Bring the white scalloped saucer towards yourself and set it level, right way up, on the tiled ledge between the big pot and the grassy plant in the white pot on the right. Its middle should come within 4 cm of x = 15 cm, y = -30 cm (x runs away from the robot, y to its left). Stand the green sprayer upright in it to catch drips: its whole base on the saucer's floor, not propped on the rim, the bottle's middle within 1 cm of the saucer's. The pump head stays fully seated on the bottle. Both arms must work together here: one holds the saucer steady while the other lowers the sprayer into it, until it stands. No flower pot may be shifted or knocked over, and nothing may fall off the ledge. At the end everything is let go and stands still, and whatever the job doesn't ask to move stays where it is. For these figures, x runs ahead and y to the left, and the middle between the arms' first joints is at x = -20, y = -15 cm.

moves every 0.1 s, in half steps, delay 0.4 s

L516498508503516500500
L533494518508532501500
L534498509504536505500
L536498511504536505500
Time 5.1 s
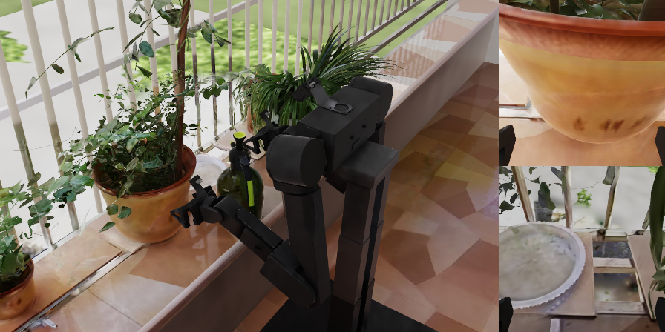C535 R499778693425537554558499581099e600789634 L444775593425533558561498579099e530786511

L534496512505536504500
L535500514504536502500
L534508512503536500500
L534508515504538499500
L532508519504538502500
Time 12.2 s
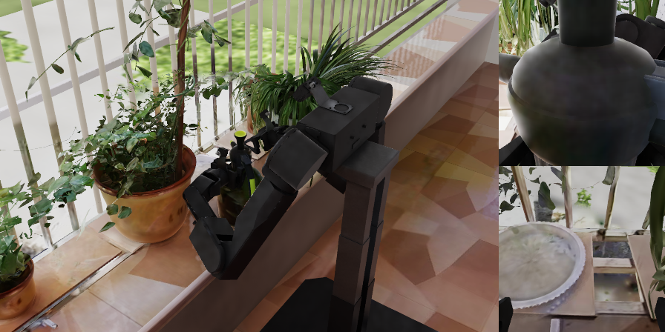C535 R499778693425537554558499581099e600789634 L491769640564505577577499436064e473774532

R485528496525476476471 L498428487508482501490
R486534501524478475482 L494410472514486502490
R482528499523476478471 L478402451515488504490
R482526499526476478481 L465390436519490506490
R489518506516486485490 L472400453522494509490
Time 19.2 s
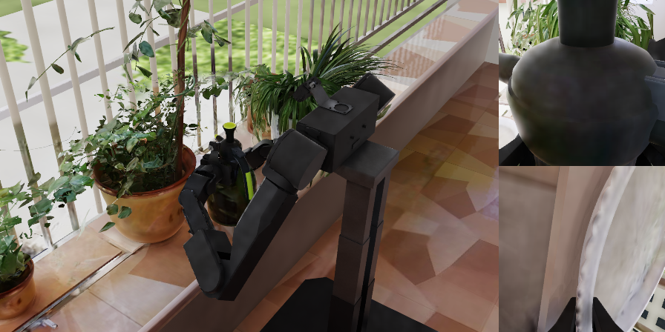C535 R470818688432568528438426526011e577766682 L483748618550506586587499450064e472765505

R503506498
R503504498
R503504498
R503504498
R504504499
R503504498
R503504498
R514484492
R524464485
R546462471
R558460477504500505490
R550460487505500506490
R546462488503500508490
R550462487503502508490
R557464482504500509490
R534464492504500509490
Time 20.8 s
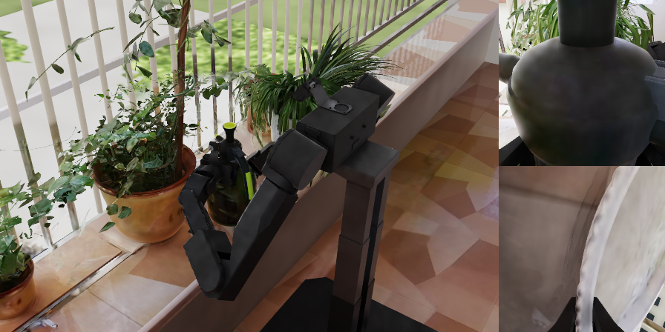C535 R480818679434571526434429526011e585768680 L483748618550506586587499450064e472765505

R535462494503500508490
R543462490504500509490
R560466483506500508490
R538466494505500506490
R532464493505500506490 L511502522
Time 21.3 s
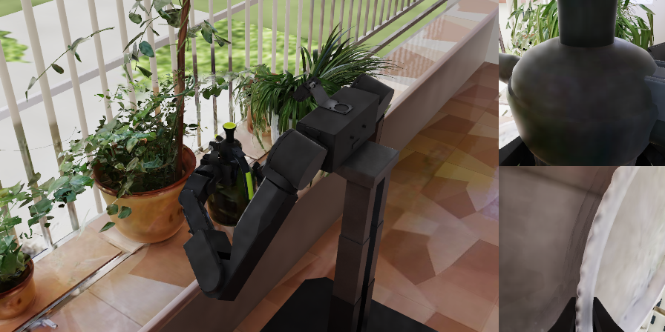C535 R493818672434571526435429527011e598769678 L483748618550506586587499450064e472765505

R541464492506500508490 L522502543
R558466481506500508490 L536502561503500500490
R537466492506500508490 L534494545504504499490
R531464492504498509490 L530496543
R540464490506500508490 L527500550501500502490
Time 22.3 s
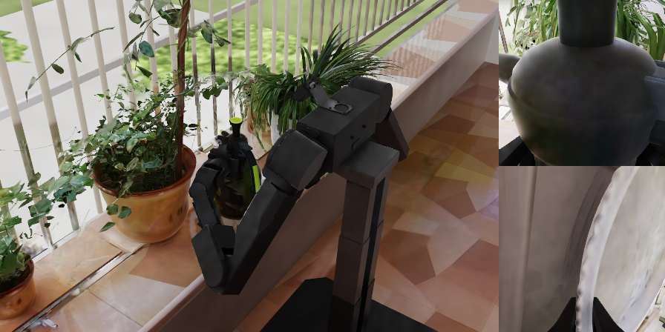C535 R520818659434570527436429527011e621764673 L488750630547507588588499453064e475772517

R516494498 L542496566
R500496507505498506490 L546498571501502502490
R500502510504500505490 L535502569
R499506518 L541502564502502499490
R497508520504502499491 L541506562
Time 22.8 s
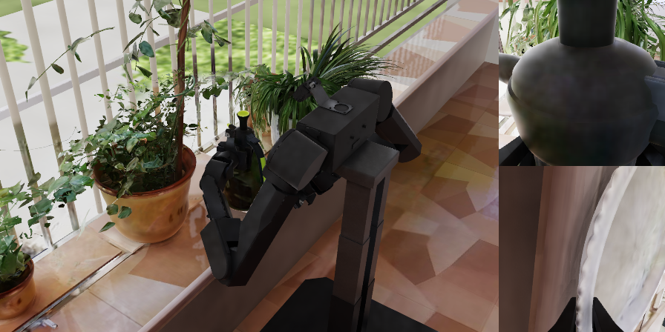C535 R529820654433569527436428527011e629762671 L495751642546506589589498454063e479777529

R498510521 L536504555
R498510521 L534506545
R498510521 L528508537
R498510521 L528510534
R498510521 L528504527
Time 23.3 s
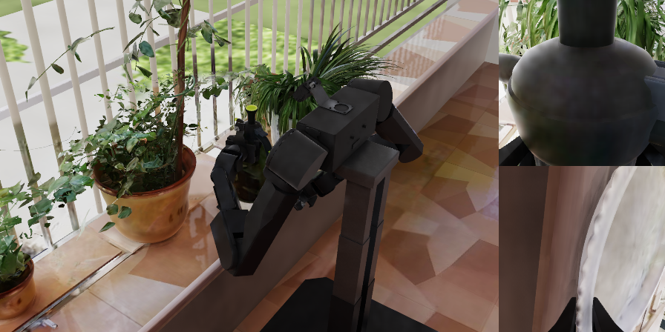C535 R530820652431568527438426527011e630762670 L501754655544506590590498456063e483781541

R500510520 L528500521
R498510521 L527500520
R500510520 L527504520
R500510520 L529506518
R498510521 L530506517
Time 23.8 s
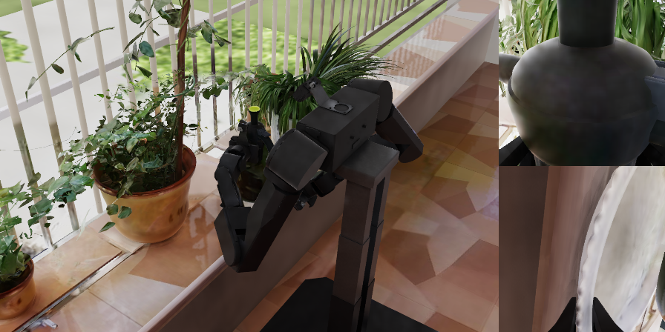C535 R530820652431568527438426527011e630762670 L503758660544507590590498456063e485781546

R498510521 L530506517
R500510520 L531502514
R498510521 L530498513
R500510520 L527494512
R498510521 L527492512
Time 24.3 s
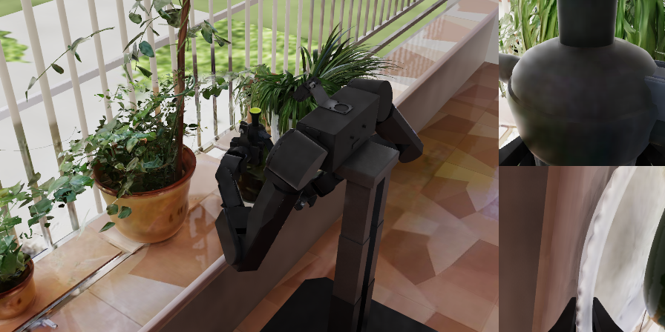C535 R530820652431568527438426527011e630762670 L504761662543506590590499457063e486782546

R498510521 L527490512
R498510521 L526490511
R500510520 L522490509
R500510520 L511494504
R498510521 L501496502
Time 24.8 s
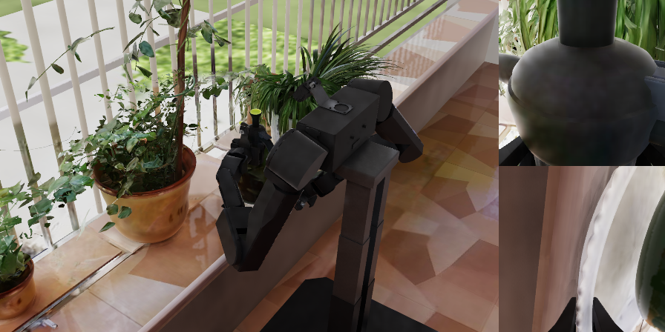C535 R530820652431567527438426527011e630762670 L504762663544507590590498456063e486782547

R498510521
R500510520
R500510520
R500510520 L494504499
R498510521 L489514498
R500510520 L483522498
R498510521 L478530497
R500510520 L479530496
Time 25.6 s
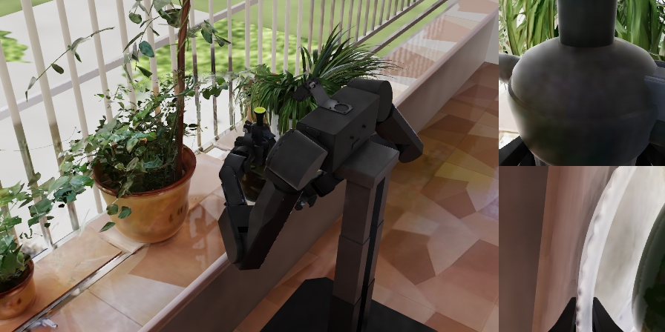C535 R530820652431567527438426527011e630762670 L507761664546506589589499454063e487782549

R498510521 L482524496
R500510520 L488518497
R500510520 L492516496
R500510520 L492520496
R498510521 L494526495
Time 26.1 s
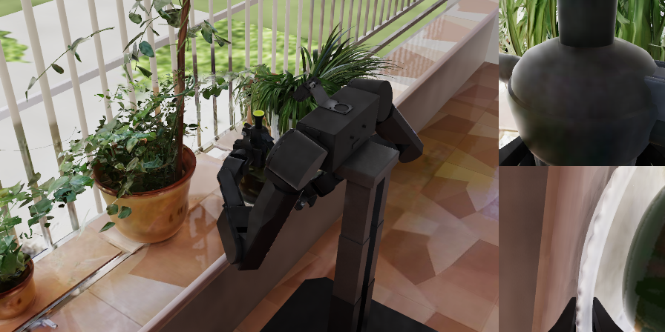C535 R530820652431567527438426527011e630762670 L506764664546505588589499454063e486782548

R498510521 L494530495496496498490
R500510520 L495532494493496498490
R500510520 L497532492492498499490
R500510520 L497530492492500499490
R500510520 L495530494493500500490
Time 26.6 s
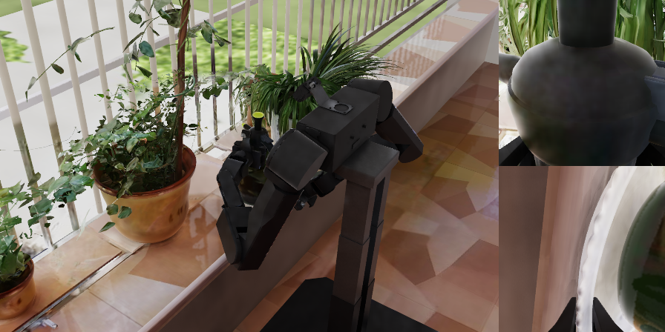C535 R530820652431567527438426527011e630762670 L506766664546505589589500454063e486782548

R500510520 L496532495492500499490
R500510520 L495532494492498499490
R500510520 L495530494492498499490
R500510520 L498530494493500500490
R500510520505502496491 L498530494493500500490
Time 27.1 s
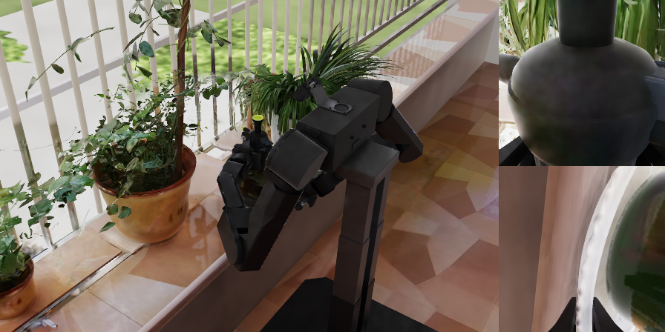C535 R530820652431567527438426527011e630762670 L506768664545507589589499455063e487782547

R500510520505502496491 L498530494492498499490
R498510521 L495530494492498499490
R498510521 L498530494493500500490
R498510521 L498530494493500500490
R498510521 L498528494493500500490
R498510521 L496526495493498500490
R500510520 L496524495494498499490
R500510520 L500522497494500499490
R498510521 L499516498
R498510521 L499512498
R498510521 L499512498
R498510521 L499510498
R498510521 L499510498
R499508518 L499508498499500498514
R499508516 L498506497500500500510
R500506513503500498491 L498504497500500500509
R497504510 L499498496503500500500
R499504508502500499491 L490496480
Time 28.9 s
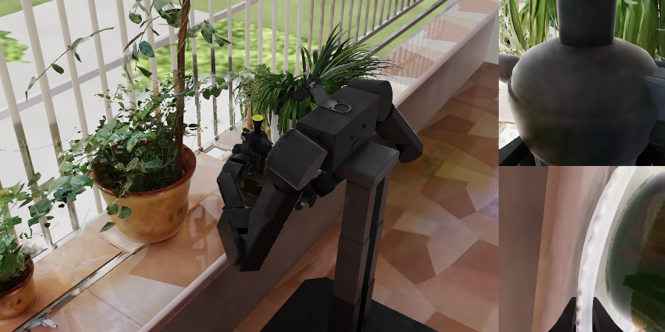C535 R530820652431567527438426527011e630762670 L505769664545506589589499455064e487782547

R499502506 L484496465
R498502507502500499514 L473496448503498500500
R496500508502500499514 L473490440
R506488505502500499512 L469482436
R510470503 L467470432507500502500
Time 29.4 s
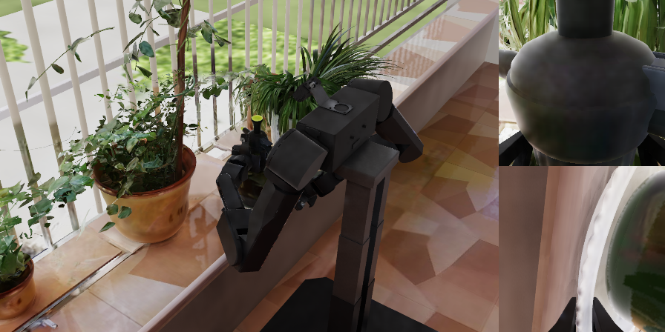C535 R530820652431567527438426527011e630762670 L504770662546506589589498454072e486782545

R510468500 L474472452507500502500
R516462498 L477474452505500504500
R518458504 L480470450
R512454506504500505500 L475472446504500505500
R498452511503500508500 L481478462
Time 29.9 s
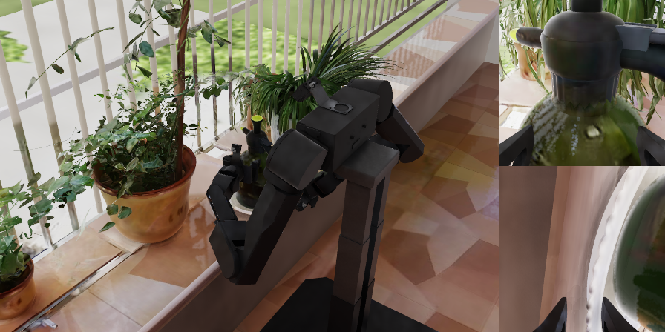C535 R531821651432569526437428527024e630761670 L497770648545506589589497455072e484781532

R497452510503500508500 L497478482505500504500
R503450510504500509500 L504480495506500501500
R502452509503500508500 L503482498
R500456513505500506500 L503482498
R492456513504500509500 L503482498
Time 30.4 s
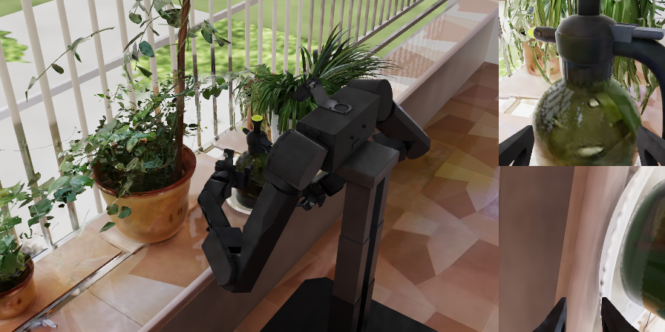C535 R538818648434571525435430528024e634758670 L492768639545507589589498455072e481778523

R495458514504500509500 L503482498
R496458515505500506500 L502486499
R495458516506500508500 L502492499
R489458516504500509500 L500494500
R488466517506500508500
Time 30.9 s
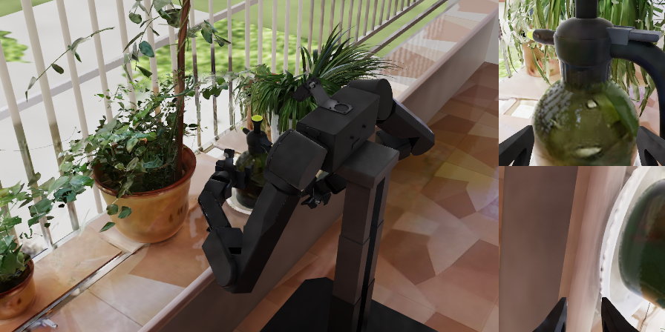C535 R541815646434571524435430528024e637755671 L492767638545506589589499455072e481778522

R483466520506500508500
R483468520506500508500
R483468520506500508500
R483470520506500508500
R485476516505500506500
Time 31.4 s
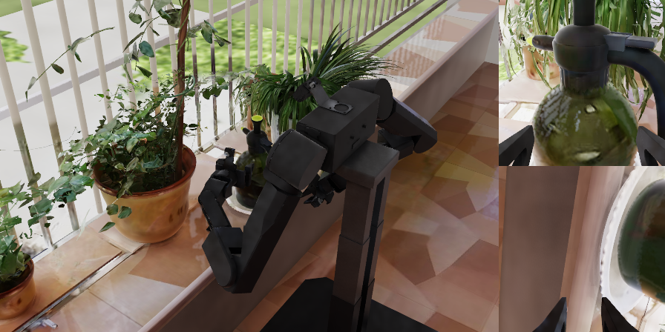C535 R543813645434571524435430528024e639753671 L492766638545505589589499455072e481778522

R488484511
R490488510
R493494508
R497498502
hold
hold
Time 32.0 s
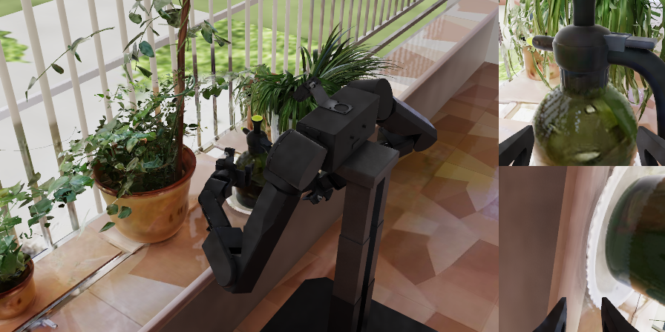C535 R542809647432569525436428527024e639752672 L492766638545505589589499455072e481778522

hold
hold
hold
hold
hold
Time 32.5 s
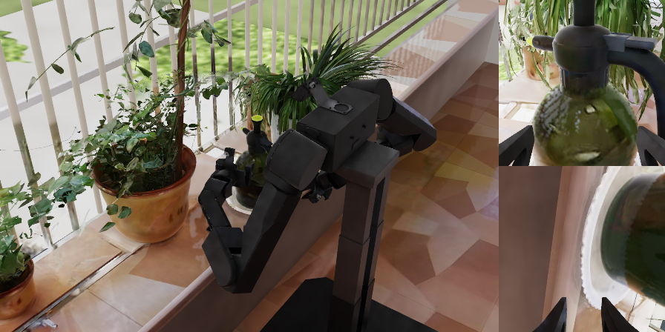C535 R542809647432569526437427527024e638752673 L492766638545505589589499455072e481778522

hold
hold
hold
hold
hold
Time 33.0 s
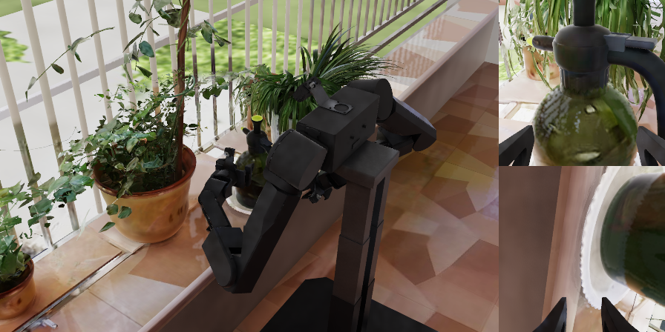C535 R541809647432569526437427527024e638752673 L492766638545505589589499455072e481778522

hold
hold
hold
hold
hold
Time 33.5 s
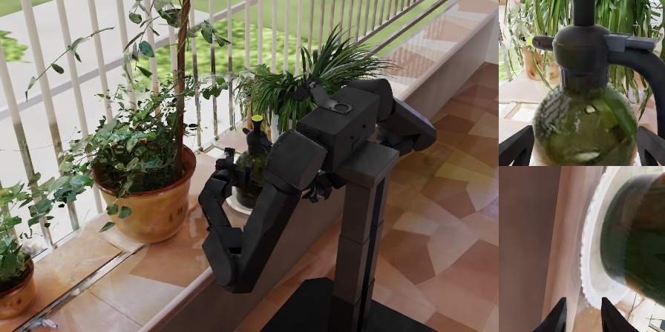C535 R541809647432569526437427527024e638752673 L492766638545505589589499455072e481778522

done
